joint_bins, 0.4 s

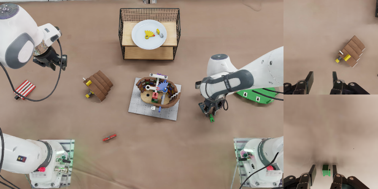R joints 37 12 1 -150 17 134 9, 201 -312 19, -49 -13 -86, 25 -97 0, 33. L joints -16 -30 -1 -149 -1 119 -16, 359 415 280, 0 1 -100, 1 -100 -1, 36. Camera -41 28 1065, 32 2 -95, -1 -100 -3

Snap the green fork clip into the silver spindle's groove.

130 128 127 128 129 128 128 103 128 128 128 128 128 128 128 111
